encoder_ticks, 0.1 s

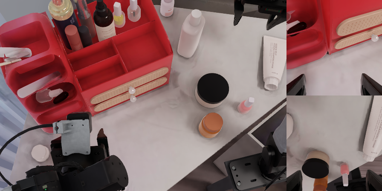R joints -6 110 105 -94 -5 15, 321 -327 162, -15 10 -98, -37 -93 -4, 75. L joints -81 63 39 -42 -45 -62, 153 106 128, 75 -17 -64, -18 -98 5, 65. Camera -39 24 829, 34 -8 -94, -23 -97 0
1981,3301,3243,976,1990,2223,75,1126,2763,2490,1567,1531,1339,65

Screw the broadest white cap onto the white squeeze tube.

1922,3344,3209,981,1973,2168,76,1158,2718,2472,1510,1571,1272,64
